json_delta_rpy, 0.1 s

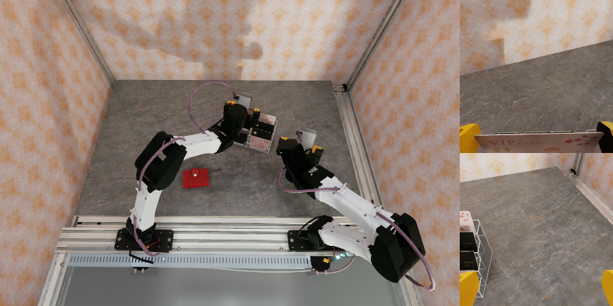R 298 -246 174, 85 -30 -44, -32 -95 2, 93. L 481 -53 155, 90 -30 -31, -32 -95 -2, 84. Camera -165 1 938, 49 0 -87, 1 -100 0

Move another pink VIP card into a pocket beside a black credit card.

{"left": {"position": {"x": -2.0, "y": 0.5, "z": 2.4}, "rotation": {"roll": 0.3, "pitch": 0.6, "yaw": 0.0}, "grip": 0.88}}
